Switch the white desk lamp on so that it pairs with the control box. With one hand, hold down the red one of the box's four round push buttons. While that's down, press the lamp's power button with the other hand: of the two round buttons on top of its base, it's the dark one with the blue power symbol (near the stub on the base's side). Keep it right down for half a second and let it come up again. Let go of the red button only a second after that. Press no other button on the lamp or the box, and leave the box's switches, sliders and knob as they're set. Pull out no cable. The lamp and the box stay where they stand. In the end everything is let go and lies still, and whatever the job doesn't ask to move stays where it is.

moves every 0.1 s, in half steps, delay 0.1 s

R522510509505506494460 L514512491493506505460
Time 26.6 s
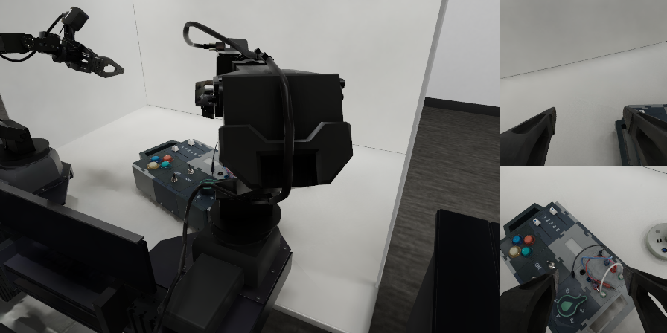C529 R489569427486567573599511510069 L408554479557539572575510435069

R543520521512514487460 L527524482486512509460
R564522528516518482460 L539532476481518512460
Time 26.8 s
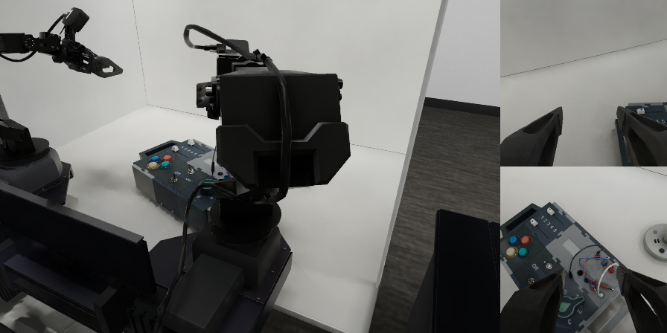C529 R492570428489566574599508508046 L409556479558542570574509434045

R571526532515518478464 L546528474481520515464
R566522528512518481476 L539518478482516511477
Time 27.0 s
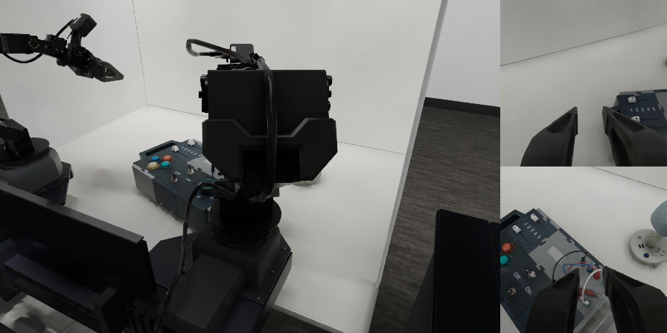C529 R497572431497562578600502503015 L412560476559549564570508429015

R565520527512514481494 L539516476485516511494
R568522527512512478500 L537518477485516511500
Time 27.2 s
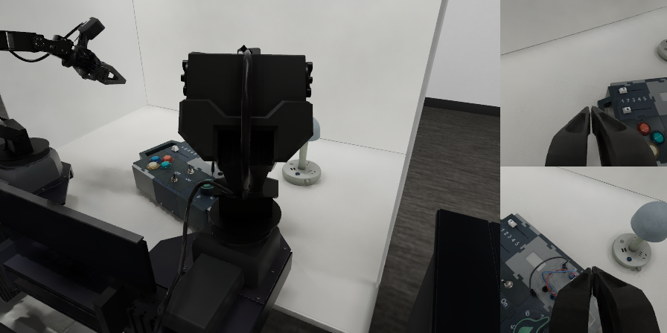C529 R503573433505559580600496497000 L415563474560555558566507425000

R575520528512512478500 L540520474485518513500
R575528525508508480500 L540518474485516513500
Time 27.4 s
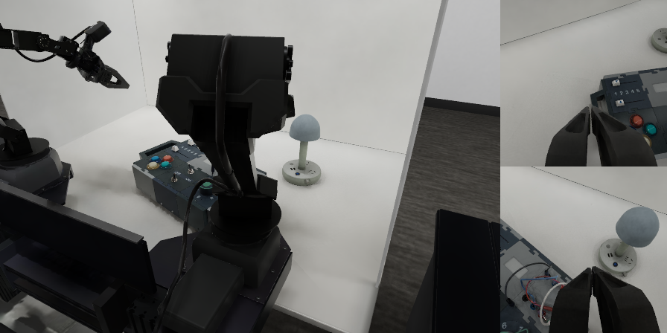C529 R510575435512556582599489493000 L417565472560561552562505422000

R572532525505504483500 L538520473487516515500
R570536524502500486500 L537520471488516513500
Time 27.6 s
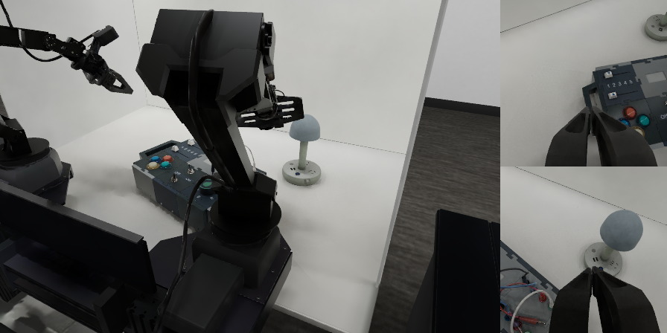C529 R517577438518553583598482490000 L420568469559567546558504419000

R546526515501498493500 L526508483492510506500
R536536511497492497500 L526512483492510509500
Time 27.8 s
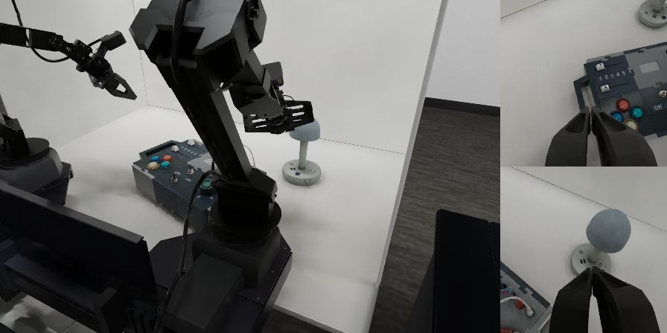C529 R523580439522552583597478488000 L422571467558571540554504416000

R535546515497486500500 L530518479489512512500
R549554518497488503500 L535526470489516515500
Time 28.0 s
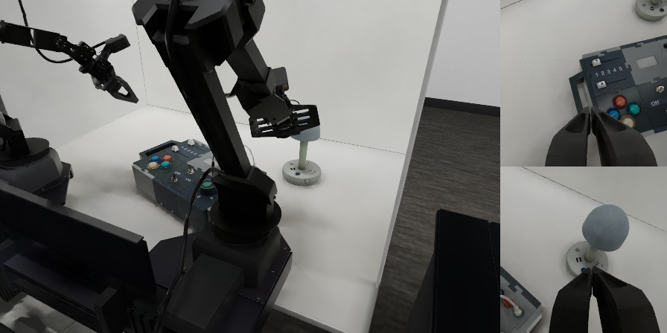C529 R526584440520553583597477492000 L424574465556574537552503415000

R537532515500494503500 L527512479493510507500
R529534519502490510500 L526516480495510509500
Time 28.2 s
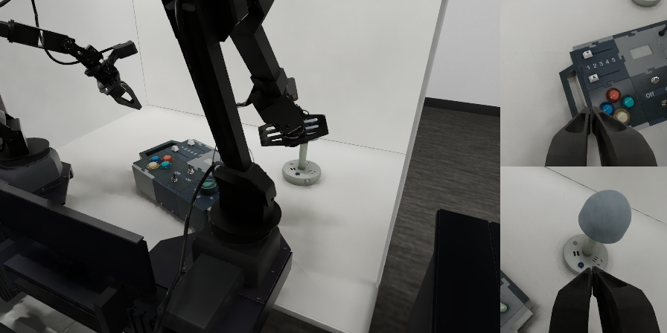C529 R531590440517555582597478494000 L426577463553579531548502412000

R525544523502484515500 L532522477492510512500
R536558522502484518500 L537534471491514516500
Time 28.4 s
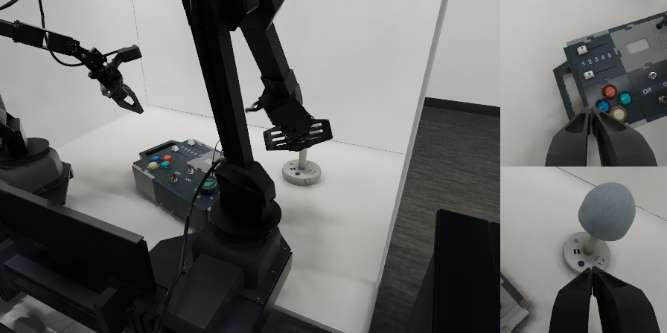C529 R532594442512556582598481499000 L427580461551581528546502411000

R525536517503490511500 L529518480495510509500
R514538523505488513500 L529526483495508509500
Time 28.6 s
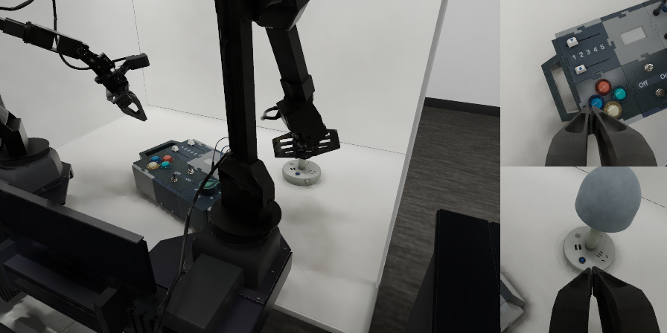C529 R536600443506557582599487503000 L430584458547585523542501409000

R510544531506484514500 L530536484495506509500
R514548532508484515500 L533542482496508510500
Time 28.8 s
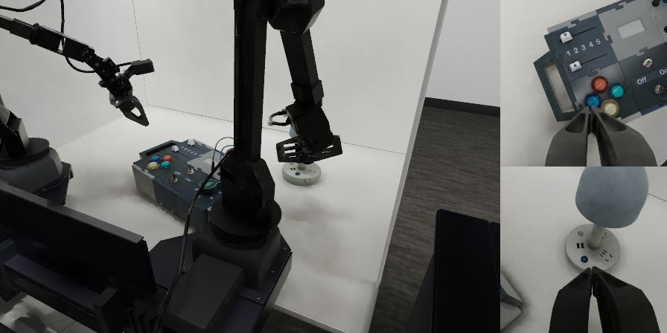C529 R536604444500557582599491507000 L431587457544587520541501409000

R514536526508488510500 L530532484496508507500
R507526525507490507500 L528524493
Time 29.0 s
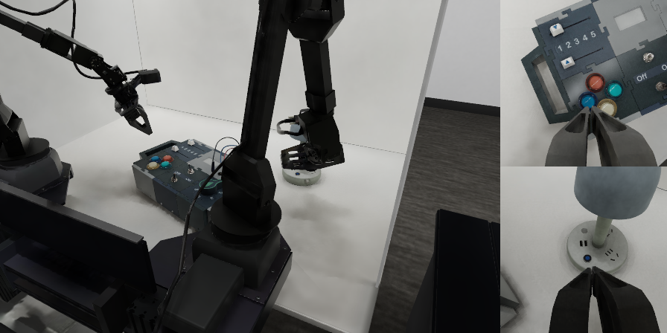C529 R537610446493556583599496511000 L433592455541590517538501408000

R501520525506492503500 L525516499
R501514523506492503500 L524512500
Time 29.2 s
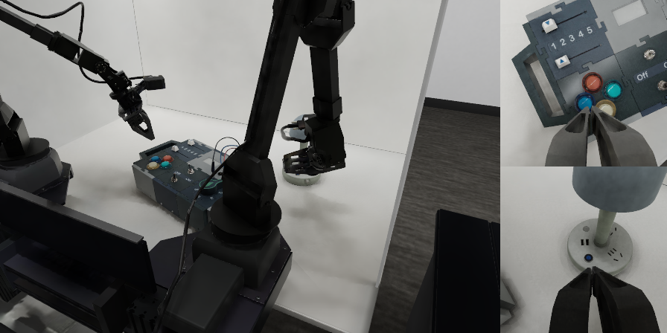C529 R537613448489555583599498514000 L434595455539591516537500407000

R501508520504494501500 L520510499501502499500
R498504520506494500500 L514508499
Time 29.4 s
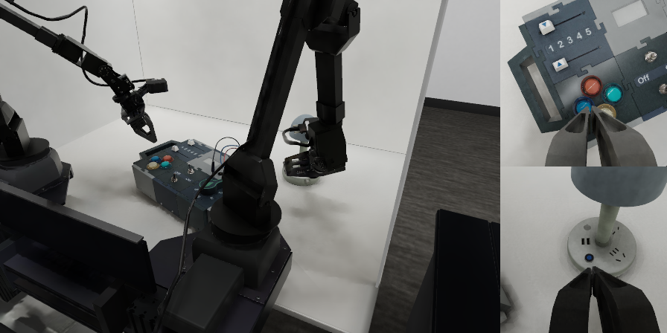C529 R537616449487555583599500516000 L435597455539591516537500407000

R499502518506494500500 L516504501
R498502517506494500500 L518502501
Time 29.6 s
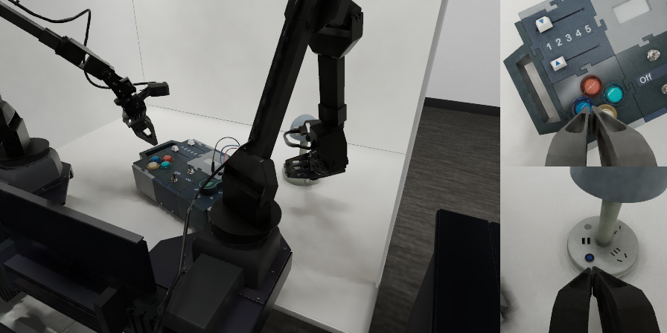C529 R538617450486554583599500517000 L435599454538591516537501407000

R499500518506496500500 L518502501
R497498519504496498500 L517502499
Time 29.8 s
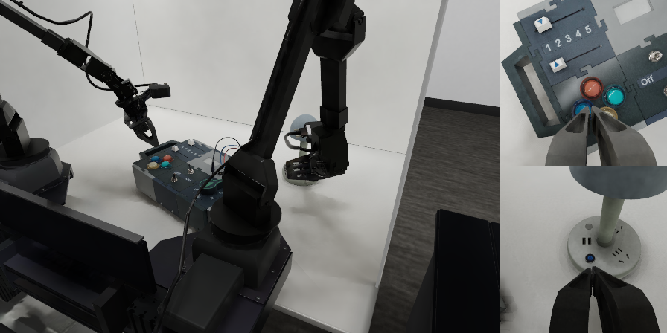C529 R537619451484554583598501518000 L436600455538591516537501407000

R498494514 L514498499
R495490514504496498500 L513492498
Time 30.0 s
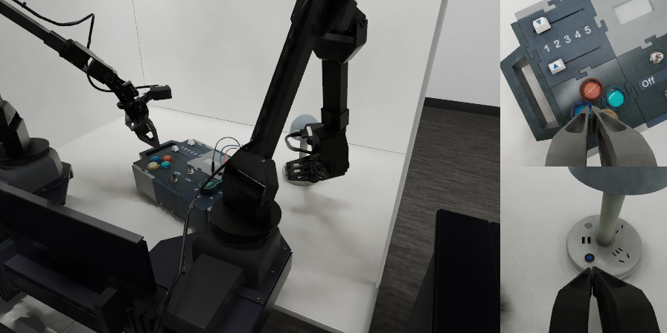C529 R538620451484554583598501518000 L437601455538591516537501407000

R496488510 L510490498
R496486510 L508490500
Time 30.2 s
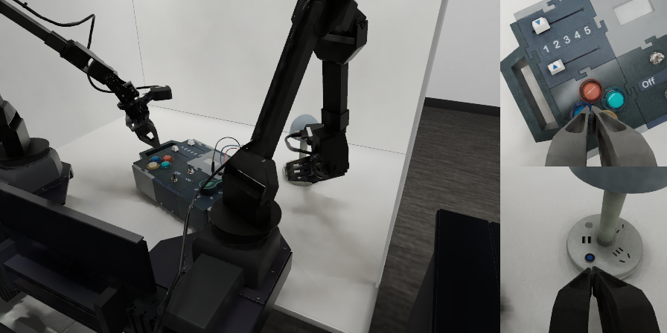C529 R538620451484553583598501519000 L437601455538591516537501407000

R496486510 L508490500
R499486513 L508490500
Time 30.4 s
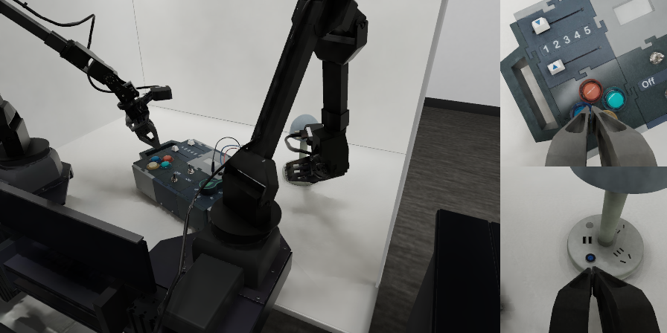C529 R537620451483553583598501519000 L437601455538591516537501407000

R499486510 L508490500
R499490507 L508492500
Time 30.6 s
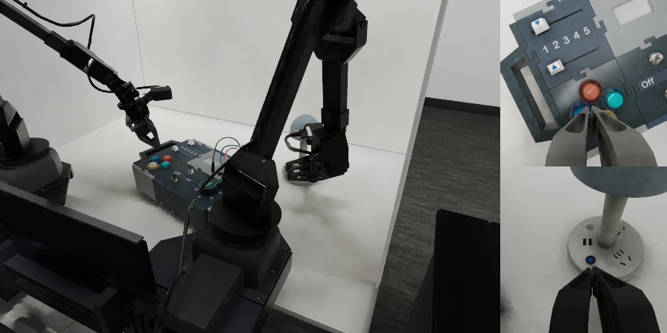C529 R537619452483553583598501520000 L437601454538591516537501407000

R502492504 L507492501
R501496501 L504494501
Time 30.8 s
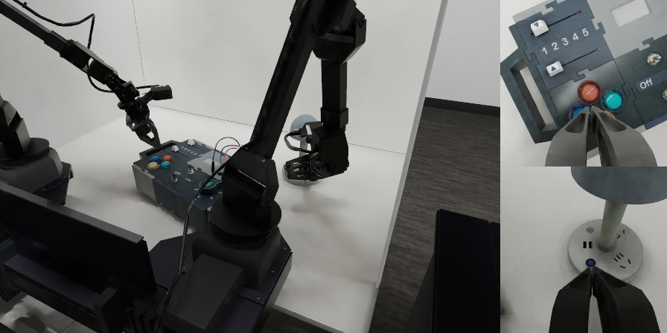C529 R537619452483552583598500520000 L437601454539591516537501407000

hold
hold
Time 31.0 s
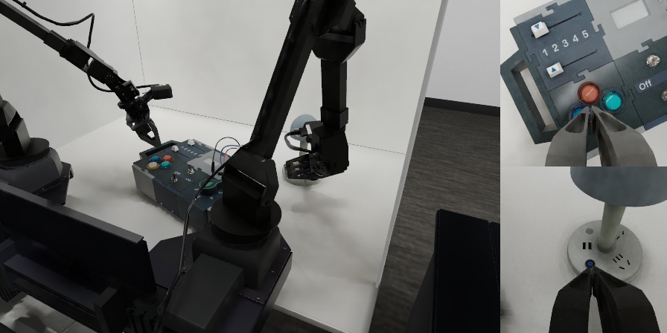C529 R537618453483552584598500520000 L438601454539590516537500407000

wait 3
R496504510 L504504501
R497508521 L509508502
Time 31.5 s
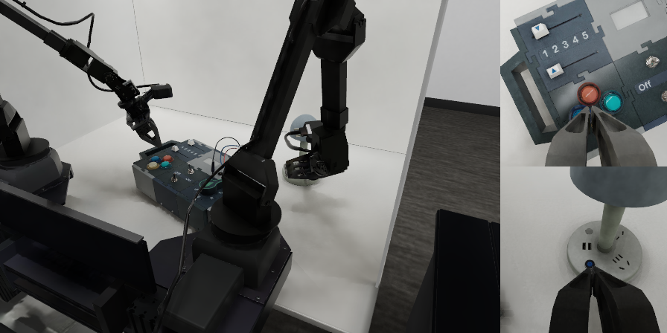C529 R537618453483552584598500520000 L438600454540590516537501407000

R492516533 L514516502
R490526537 L514522502
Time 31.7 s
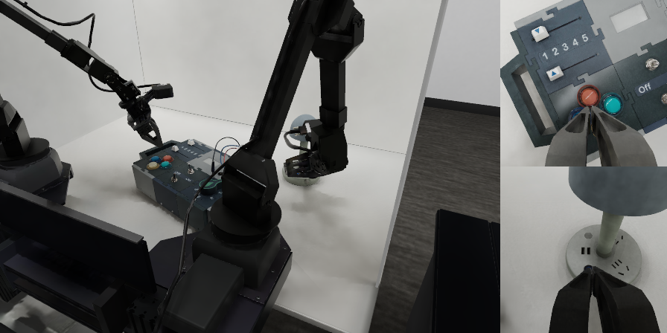C529 R537618455483551584598500520000 L439601455540590516537501407000

R493522526 L510518501
R498518517 L504522501
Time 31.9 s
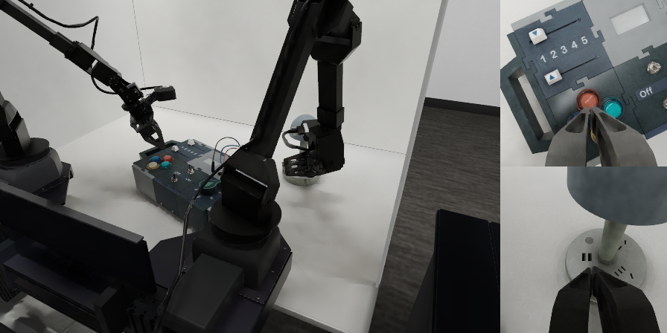C529 R536620459483551584598500520000 L440602455540590516537501407000

R499518513 L506526500
R499514507 L501522499
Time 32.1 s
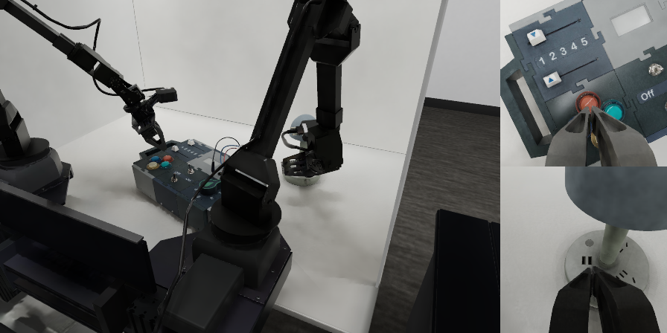C529 R536621460483551584598501520000 L441604455540590516537501407000

R496510502 L497522497
R497508500 L494524497
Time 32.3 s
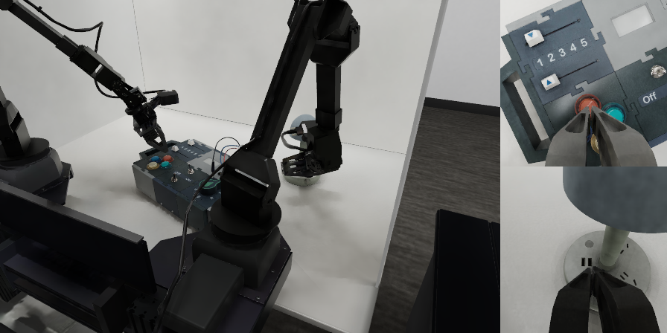C529 R536621461483551584598501520000 L442605455541590517537501407000

R500508497 L491528498
R499506499 L488528495
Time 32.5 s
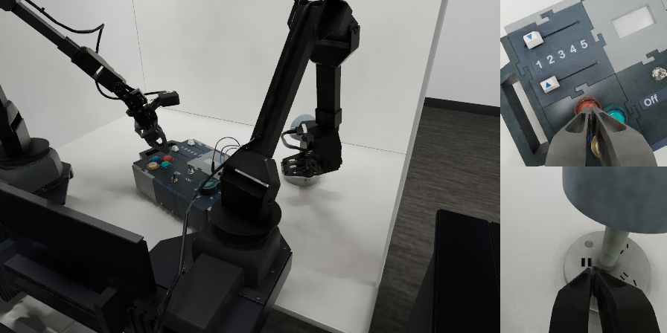C529 R536621461483551584598501519000 L442606456541590517537501407000

R499506499 L484530494497500506500
R499506499 L483530492497500506500
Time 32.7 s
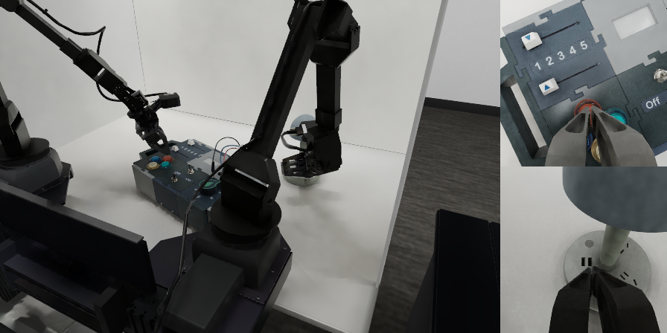C529 R536621461483552584598501519000 L443607456542589517537501407000

R499504499 L481528494497500506500
L484522494
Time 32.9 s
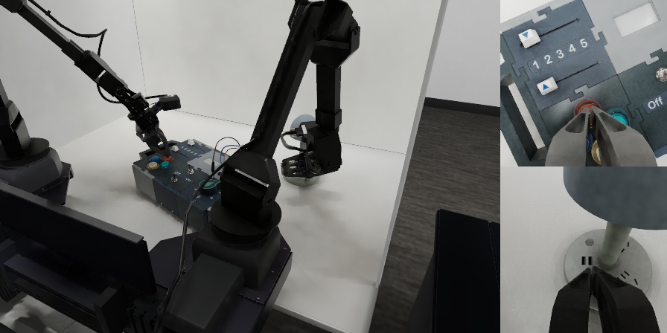C529 R536622461483552584598500520000 L443609455541590517537500407000

L481520494497500506500
L481516494
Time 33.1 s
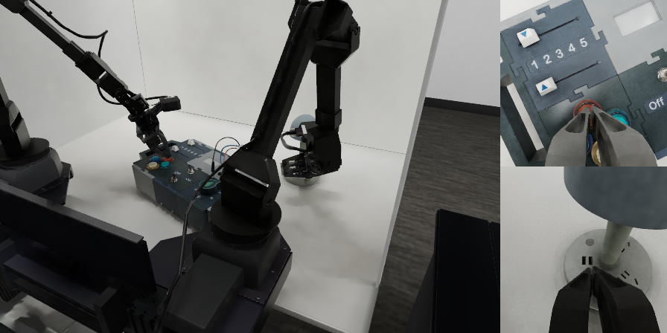C529 R536622461483552584598500520000 L443609455541589517537500407000

L483514495
L480516495497500506500
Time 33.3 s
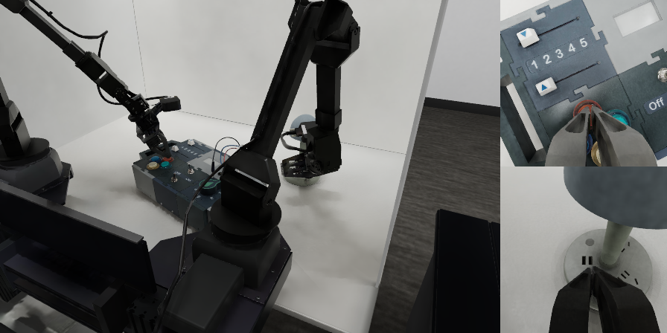C529 R536622461483552584598500520000 L443609455541589517537500407000

L483514495
L484512496
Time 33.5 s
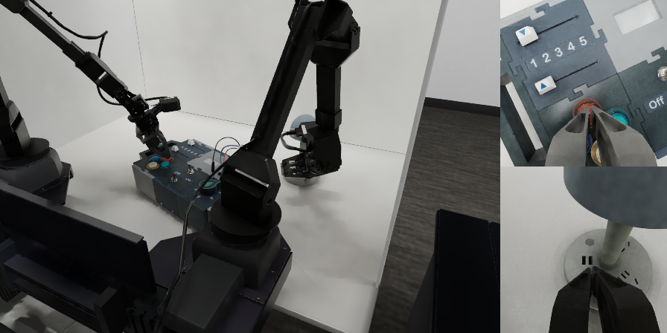C529 R536622461483552584598500520000 L443609455541590516537500407000

L487510496
R500512500 L487510496
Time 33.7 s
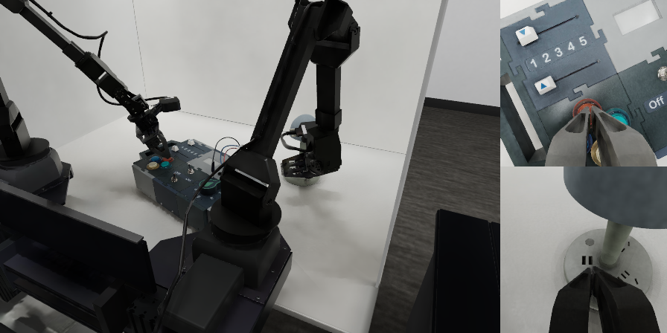C529 R536622461483552584598500520000 L443609455541590516537500407000

R500522500 L487510496
R500528497 L487510496
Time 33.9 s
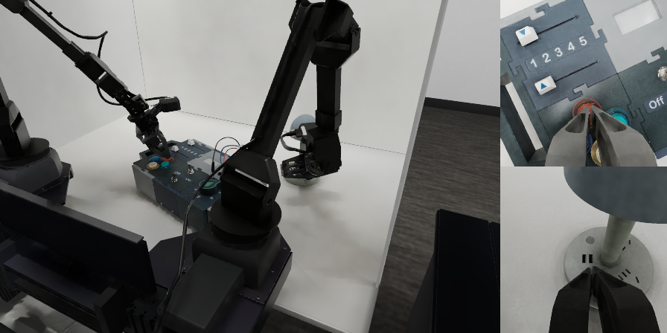C529 R536623460483552583598500520000 L443609455541590516537500407000

R500524497 L486510498
R500518497 L486510498
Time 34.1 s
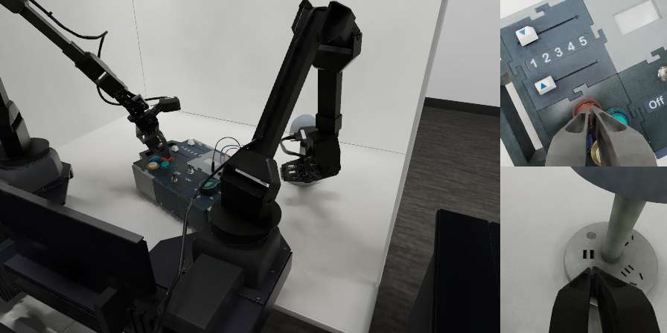C529 R536625461483552584598500520000 L443609455541590516537500407000

R504516493 L487510496
R502514491 L487512496
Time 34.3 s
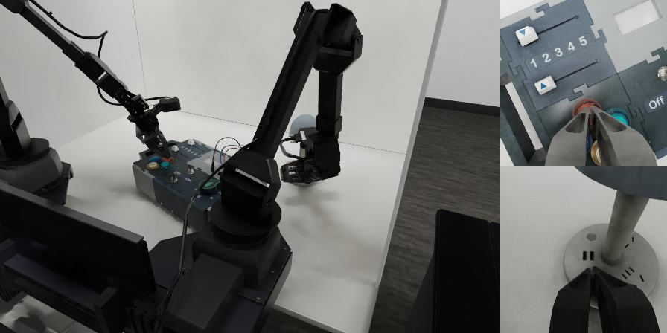C529 R536626461483550585598499520000 L443609455542590516537500407000

R504516490 L487510496
R501516490 L487510496
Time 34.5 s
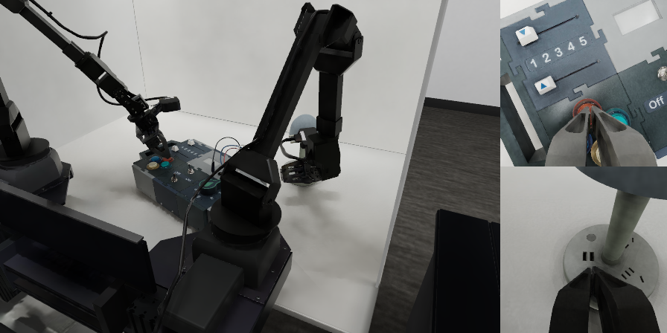C529 R536626461483550585598499521000 L443609455542589516537500407000

R501516490 L487510496
R502516489 L486512498
R501514490 L487510496
R502496489 L487510496
R501474490 L486512498
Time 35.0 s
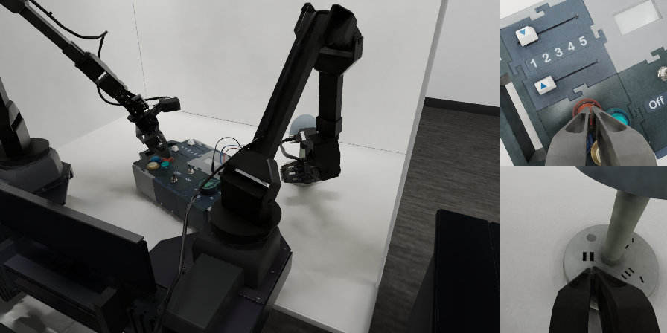C529 R536626461483550585598499521000 L443609455542589516537500407000

R505458477 L486512498
R507444466 L486510498
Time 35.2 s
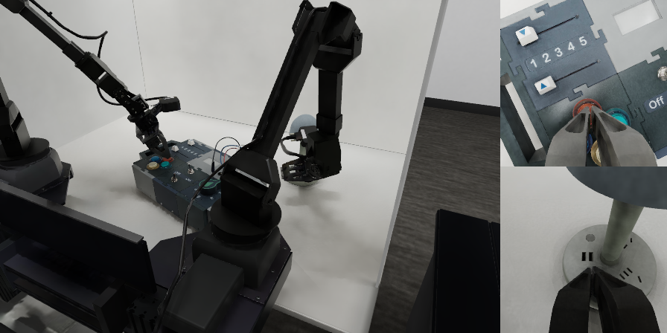C529 R536624461482552584598499521000 L443609455542589516537500407000

R512442449500502500540 L486512498
R516442436500502500540 L487510496
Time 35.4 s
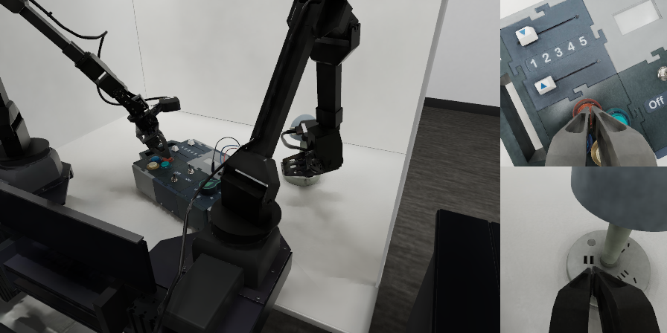C529 R536619458482552584598499521005 L443609455542589516537500407000

R513456444499502501540 L489510498
R510458442499502501537 L486512498
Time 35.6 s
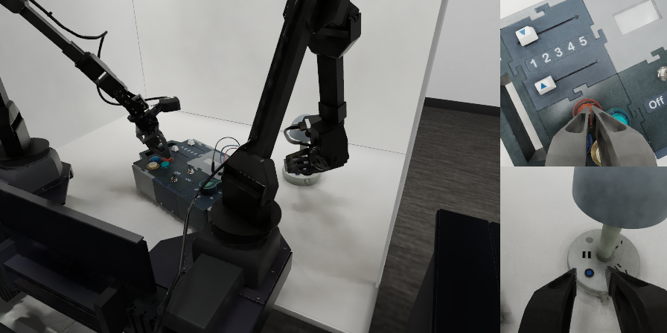C529 R538614453483552584598499521037 L443609455542589516537500407000

R507456436499502501524 L486510498
R508464447499502501510 L489510498
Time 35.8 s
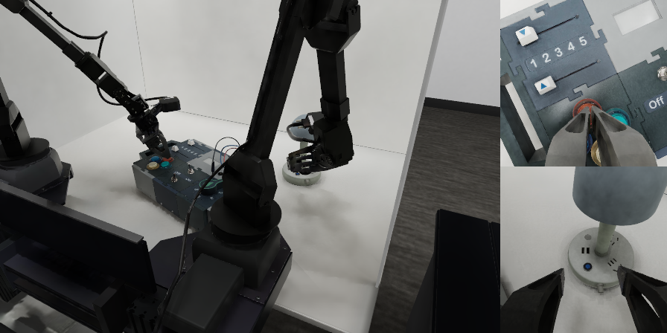C529 R538610449483552584598499521061 L443609455542589516537500407000

R508472456 L489510498
R502476459 L487512496
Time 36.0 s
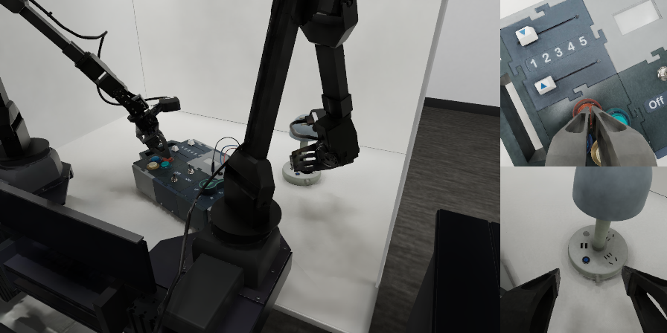C529 R539607445483552584598498521067 L443609455542589516537500407000

R504484469 L487510496
R502494480 L487512496
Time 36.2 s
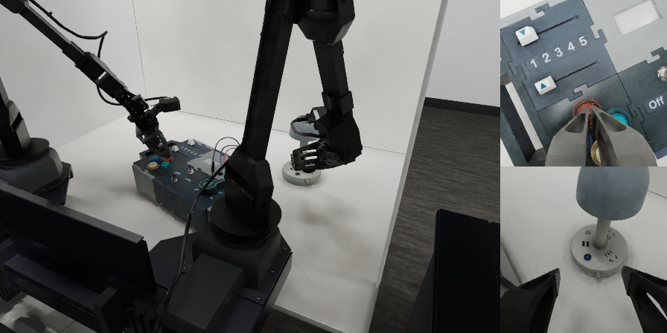C529 R540605442483552583598498521067 L443609455542589516537500407000

R497500489 L487510496
R495502493 L486510498
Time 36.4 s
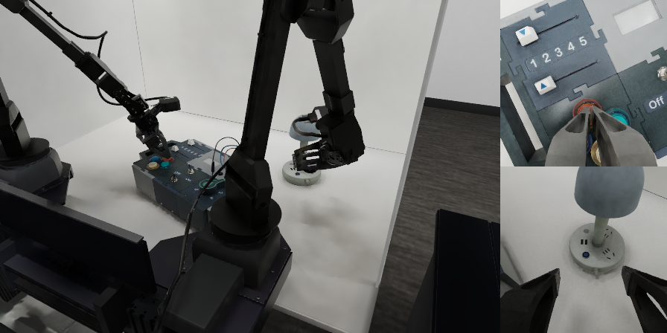C529 R540604441483552583598498521067 L443609455542589516537500407000

R497502494 L486492498
R497502494 L486476498
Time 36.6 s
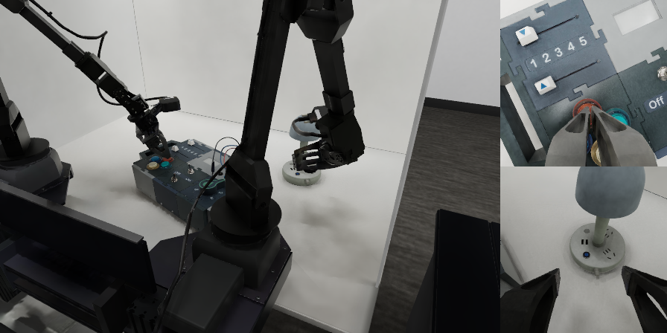C529 R540604441483553583598498521067 L442609455541590516537500407000

R498502496 L481450494500500503540
R501502496 L481430494501500501540
